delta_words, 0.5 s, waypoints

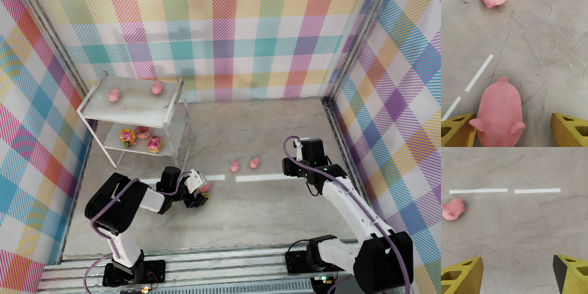R 272 828 486, -4 78 63, 100 0 7, 57. L -71 964 446, 71 59 38, 49 -3 -87, 56. Camera 977, 0 83 56, 100 0 0

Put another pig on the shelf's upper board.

R right 0 open 1 L right 1 up 2 away 14 tipaway 2 ccw 2 close 5
